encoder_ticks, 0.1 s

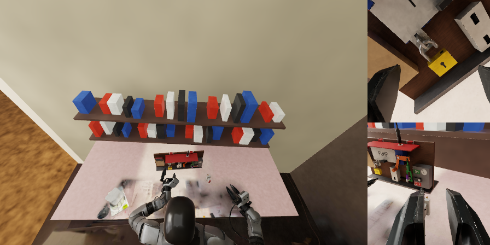R joints 43 -64 -34 -16 76 -13 43, 236 -267 184, 84 53 -4, 53 -84 0, 21. L joints -32 44 -49 -26 -19 41 53, 356 103 73, 100 -1 -3, -3 -75 -66, 79. Camera -69 12 1021, 70 1 -72, 4 -100 3
2541,1318,1661,1866,2918,1904,2538,21,1681,2553,1488,1752,1829,2517,2647,79

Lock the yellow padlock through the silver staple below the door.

2541,1318,1661,1866,2918,1904,2538,21,1643,2600,1422,1733,1882,2584,2629,80
